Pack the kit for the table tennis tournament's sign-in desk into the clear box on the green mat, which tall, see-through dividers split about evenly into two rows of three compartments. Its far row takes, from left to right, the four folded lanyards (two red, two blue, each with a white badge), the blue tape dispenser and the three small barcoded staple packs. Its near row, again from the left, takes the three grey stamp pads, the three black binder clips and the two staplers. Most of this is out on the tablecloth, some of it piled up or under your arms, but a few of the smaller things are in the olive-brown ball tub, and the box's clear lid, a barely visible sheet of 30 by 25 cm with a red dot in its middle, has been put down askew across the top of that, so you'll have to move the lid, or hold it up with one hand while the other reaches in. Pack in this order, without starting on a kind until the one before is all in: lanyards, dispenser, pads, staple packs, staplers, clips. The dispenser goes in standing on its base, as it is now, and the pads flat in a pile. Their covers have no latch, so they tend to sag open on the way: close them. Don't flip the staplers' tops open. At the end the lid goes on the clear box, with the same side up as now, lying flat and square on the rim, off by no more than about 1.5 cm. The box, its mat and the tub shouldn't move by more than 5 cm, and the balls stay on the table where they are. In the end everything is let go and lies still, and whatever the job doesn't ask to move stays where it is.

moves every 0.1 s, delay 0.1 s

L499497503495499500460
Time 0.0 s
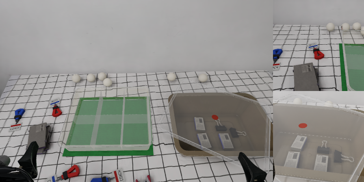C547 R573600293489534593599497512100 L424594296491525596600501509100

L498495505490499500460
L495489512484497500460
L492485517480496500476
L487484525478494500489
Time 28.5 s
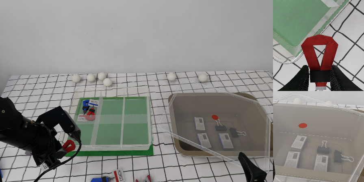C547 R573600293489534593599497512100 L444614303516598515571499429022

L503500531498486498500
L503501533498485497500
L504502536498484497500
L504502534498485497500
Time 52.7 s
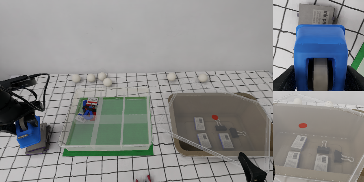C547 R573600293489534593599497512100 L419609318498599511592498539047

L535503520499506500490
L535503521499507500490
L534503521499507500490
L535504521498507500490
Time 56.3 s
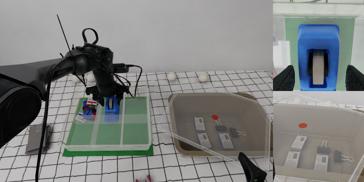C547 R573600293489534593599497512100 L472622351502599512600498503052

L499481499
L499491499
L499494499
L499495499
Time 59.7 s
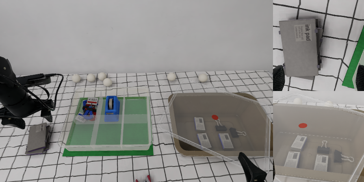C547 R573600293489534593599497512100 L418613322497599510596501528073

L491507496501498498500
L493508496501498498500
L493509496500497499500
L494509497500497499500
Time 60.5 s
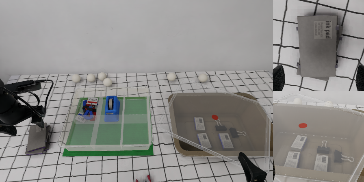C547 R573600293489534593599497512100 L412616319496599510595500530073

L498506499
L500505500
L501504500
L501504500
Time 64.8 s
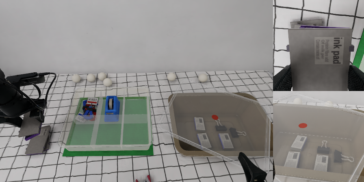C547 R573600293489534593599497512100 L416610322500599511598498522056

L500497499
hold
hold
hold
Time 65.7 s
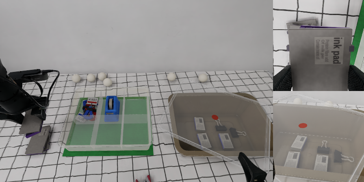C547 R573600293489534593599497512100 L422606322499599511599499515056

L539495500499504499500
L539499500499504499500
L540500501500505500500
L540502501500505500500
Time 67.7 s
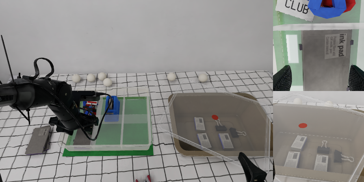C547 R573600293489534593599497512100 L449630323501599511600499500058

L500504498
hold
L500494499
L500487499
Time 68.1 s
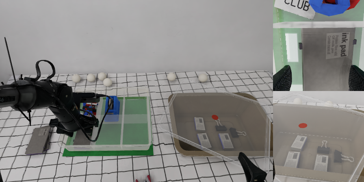C547 R573600293489534593599497512100 L449631323501599511600499501058

L500473499
L500460500
L488456498501500500515
L475457496501499500515
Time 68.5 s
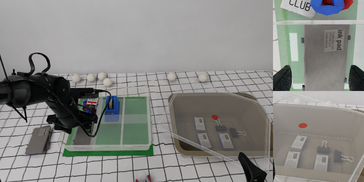C547 R573600293489534593599497512100 L449622323501599511600499501066

L463470494500499500507
L458480493
L465488493500500500500
L464493492500500500500
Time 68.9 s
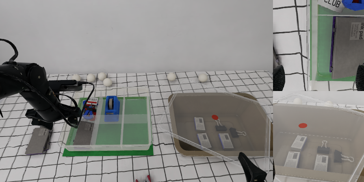C547 R573600293489534593599497512100 L436615321500599510600499503073

L462496491500499500500
L465497491
L467498492
L470499493500500500500
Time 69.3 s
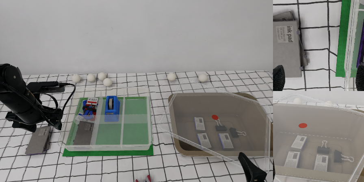C547 R573600293489534593599497512100 L425616319500600510600499505073

L473500494
L477500495
L485499498
L489502499
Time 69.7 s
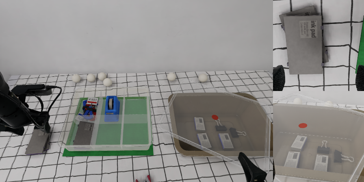C547 R573600293489534593599497512100 L417616317500600509600499505073

L492504499501500500500
L492506499
L492506499
L493506499
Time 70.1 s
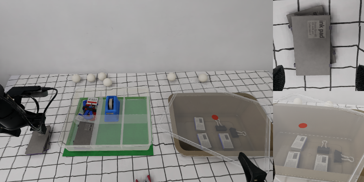C547 R573600293489534593599497512100 L414618317500600510600499506073

L493506499
L493506499
L495504500
L497502500
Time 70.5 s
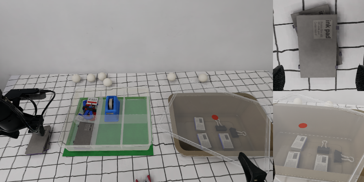C547 R573600293489534593599497512100 L413620316500600510600499506073

hold
hold
hold
hold
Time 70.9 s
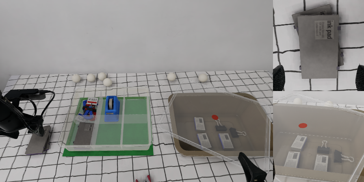C547 R573600293489534593599497512100 L412620316500599510600499505073

hold
hold
hold
hold
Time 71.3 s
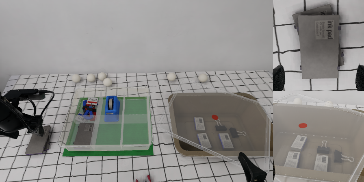C547 R573600293489534593599497512100 L412620316501599510600499505073

hold
hold
hold
hold
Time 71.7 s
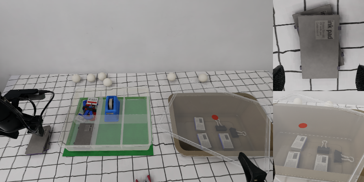C547 R573600293489534593599497512100 L412620316501599510600499505073

hold
hold
L499508504
L499516509500499500500
L499524510
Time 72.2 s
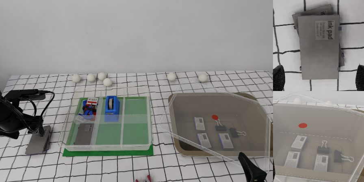C547 R573600293489534593599497512100 L412622317501600509600499506073

L499528509
L500526506
L501524504
L501517503
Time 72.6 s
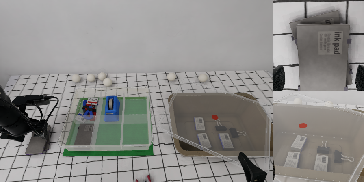C547 R573600293489534593599497512100 L411631319501600509600499508073

L502513503
L502507502501501500494
L502503502501501500494
L503501501501501500488
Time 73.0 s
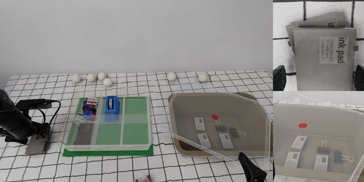C547 R573600293489534593599497512100 L411634319501600510600498507068

L502500501500501500488
L502500501500501501488
L502500501500501501488
L502499501500501500488
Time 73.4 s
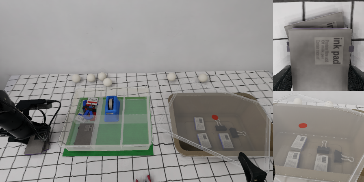C547 R573600293489534593599497512100 L411634319501599510600498507056

L501499501500500500494
L500500500500500501494
L500494500500500501494
L500488500500500500504
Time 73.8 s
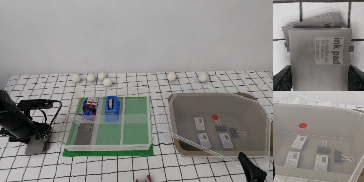C547 R573600293489534593599497512100 L412634319501599510600499507056

L500475500
L500464501
L503454501501501500500
L506448500
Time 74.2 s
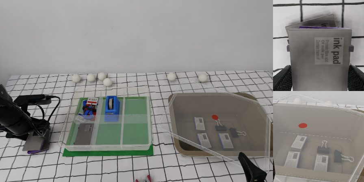C547 R573600293489534593599497512100 L412626320501599511600498506056

L514448500501501501500
L520450500500501500500
L515467500
L506481499
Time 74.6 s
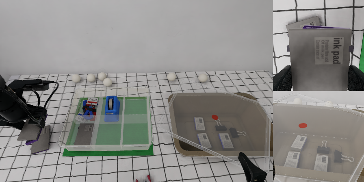C547 R573600293489534593599497512100 L418611320502599510600498504056

L500492498
L499494500
L499494501
L498494501
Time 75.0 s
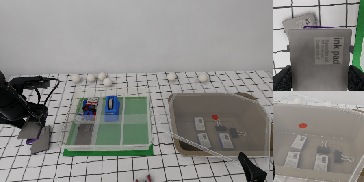C547 R573600293489534593599497512100 L418611320502600509600498505056

L499494501
L499496500
L499498500
hold
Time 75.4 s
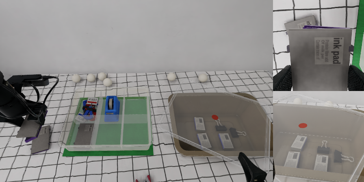C547 R573600293489534593599497512100 L418609320501599511600498505056

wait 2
L510493501500501500500
L520485502
L532486503500502500500
L540490503
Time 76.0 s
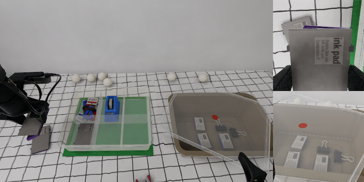C547 R573600293489534593599497512100 L423606321501599511600499504056

L539495502
L540498503500501500500
L541500504500502500500
L540502504
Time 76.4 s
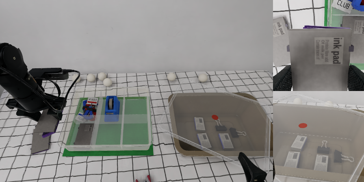C547 R573600293489534593599497512100 L436604322501599511600499501056

L537514504499502500500
L534526503
L526527504
L515535503
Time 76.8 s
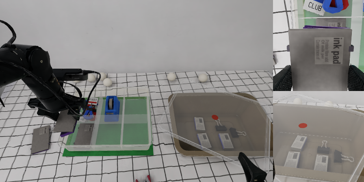C547 R573600293489534593599497512100 L448608323501599510600499500056

L506542501
L503544500
L502544500
L502543501
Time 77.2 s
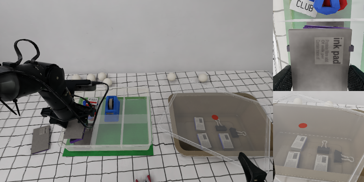C547 R573600293489534593599497512100 L449620323501599510600499500056

L502537501
L501531500
L501520499500501499514
L501512498
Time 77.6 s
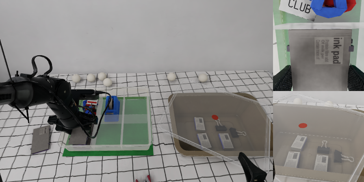C547 R573600293489534593599497512100 L449629324501599511600499500060

L501508498500501500496
L501507497499501500493
L500507497
L500507497
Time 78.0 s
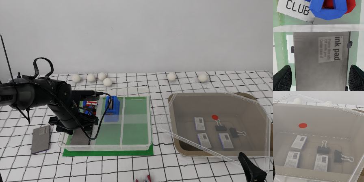C547 R573600293489534593599497512100 L449630324501599511600499500058

L500506497
L501504498
L501495499
L501487499
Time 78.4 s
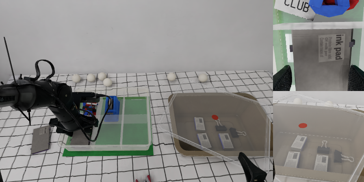C547 R573600293489534593599497512100 L449631323501599511600499499058

L500473499
L501459500
L487455499501496500516
L474458497501493500516
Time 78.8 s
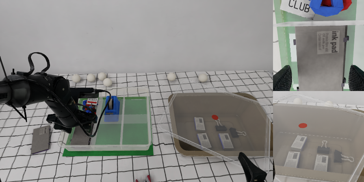C547 R573600293489534593599497512100 L449622323501599511600499499066

L462471495500490500507
L457481495500490500500
L462488496500492500500
L462493495500492500500
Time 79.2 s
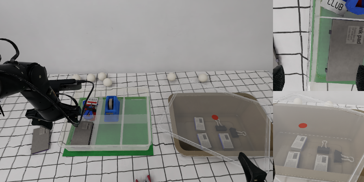C547 R573600293489534593599497512100 L436615322499599511599499510074

L460496493500491500500
L464497493500492500500
L466500494500493500500
L470503495500493500500
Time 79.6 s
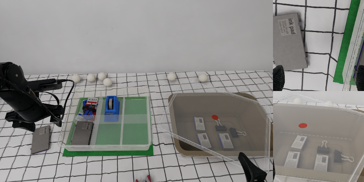C547 R573600293489534593599497512100 L424616321498600510598500519074

L473504496501494500500
L477504497501494500500
L485503498500496499500
L490506499500497499500
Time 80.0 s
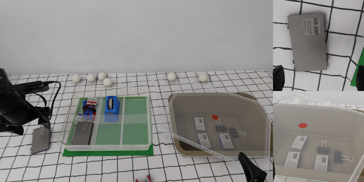C547 R573600293489534593599497512100 L416617319498599510597500525074

L493509500500497499500
L493510500500497500500
L494509500500497500500
L494508500
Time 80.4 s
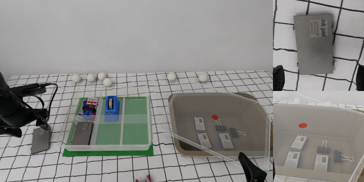C547 R573600293489534593599497512100 L414620319498599510596499527074

L494507500500497500500
L494507499501497500500
L496505499
L497503500
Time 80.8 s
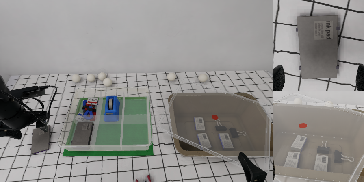C547 R573600293489534593599497512100 L413622319497599510596499529074

L498501500
hold
hold
hold
hold
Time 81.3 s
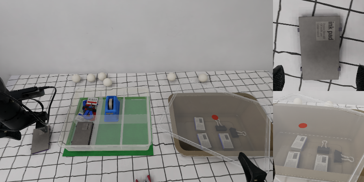C547 R573600293489534593599497512100 L413622319498599511596499530074

hold
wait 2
L499508504
L498516508
L498525509
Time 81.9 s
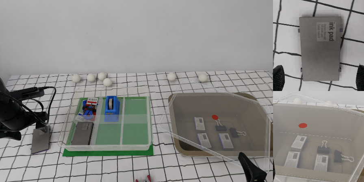C547 R573600293489534593599497512100 L412625320498599510595499530074

L499529508
L500527505
L500524503
L501518502
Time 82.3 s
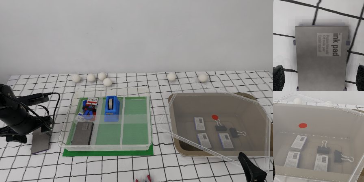C547 R573600293489534593599497512100 L412634321498599510595499531074

L501513502
L501507502500500500494
L501503501500500500494
L501501501500500500488
